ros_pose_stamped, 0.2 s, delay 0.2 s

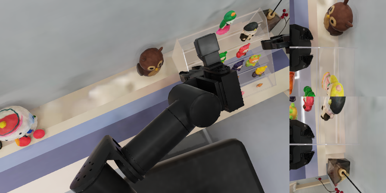R 410 -381 128, 44 1 -90, 4 -100 1, 3. L 396 -78 132, 50 2 -86, 5 -100 0, 3. Camera 205 143 847, 22 -8 -97, -33 -95 0
right_pose: {position: {x: 0.4104, y: -0.3815, z: 0.1279}, orientation: {x: -0.974, y: -0.020, z: -0.227, w: 0.002}}
right_gripper: {position: 0.0032}
left_pose: {position: {x: 0.3956, y: -0.0779, z: 0.1320}, orientation: {x: -0.965, y: -0.023, z: -0.261, w: 0.006}}
left_gripper: {position: 0.0031}

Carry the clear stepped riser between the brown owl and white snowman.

right_pose: {position: {x: 0.3753, y: -0.3647, z: 0.1266}, orientation: {x: -0.974, y: -0.020, z: -0.225, w: 0.001}}
right_gripper: {position: 0.0000}
left_pose: {position: {x: 0.3599, y: -0.0612, z: 0.1304}, orientation: {x: -0.966, y: -0.023, z: -0.259, w: 0.006}}
left_gripper: {position: 0.0000}
